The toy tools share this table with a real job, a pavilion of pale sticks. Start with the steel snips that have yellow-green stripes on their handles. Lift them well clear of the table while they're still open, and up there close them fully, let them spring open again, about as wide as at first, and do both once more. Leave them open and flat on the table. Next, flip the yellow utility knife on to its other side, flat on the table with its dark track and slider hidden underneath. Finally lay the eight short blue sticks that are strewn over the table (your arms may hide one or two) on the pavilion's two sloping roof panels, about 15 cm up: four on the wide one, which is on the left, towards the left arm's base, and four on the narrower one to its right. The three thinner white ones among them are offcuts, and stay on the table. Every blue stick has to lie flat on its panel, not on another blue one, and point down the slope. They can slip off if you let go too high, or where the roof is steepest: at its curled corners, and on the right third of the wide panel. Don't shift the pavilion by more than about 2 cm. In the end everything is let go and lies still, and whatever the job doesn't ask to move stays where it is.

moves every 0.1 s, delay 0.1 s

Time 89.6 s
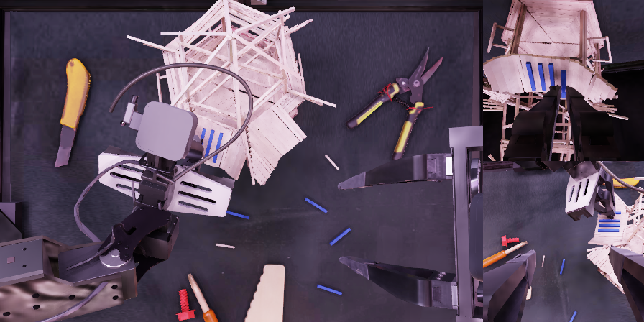C589 R525591241415552496500507600057 L486636265519577561404502528006

hold
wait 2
L500497499
L501495499
R501505500500501499500 L501487499500500498500
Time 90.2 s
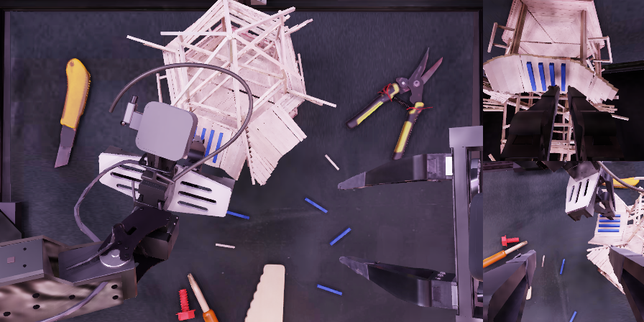C589 R525591241415552496500507600057 L487636265519577561404502528007

R502511499500502498500 L502480497500500497500
R504532499500507493473 L495473488497498497500
R507551497500510488473 L487470478494495498500
R509567496501513485484 L470470467488488500500
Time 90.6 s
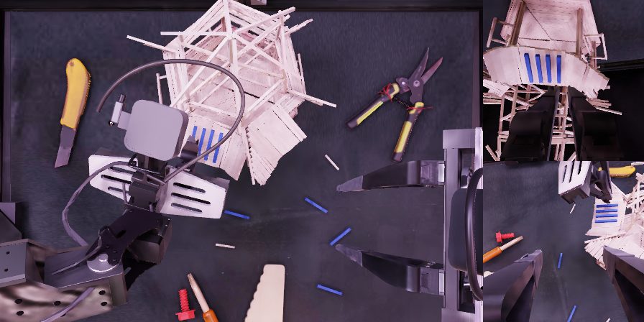C589 R526597241417556501506508599040 L484632264518578560403504524007

R510575496501514483500 L457472460482483500500
R511579497501515482500 L440477467475473499540
R512580498501514481500 L429482477471466497540
R512578498500513482500 L425496498470462496536
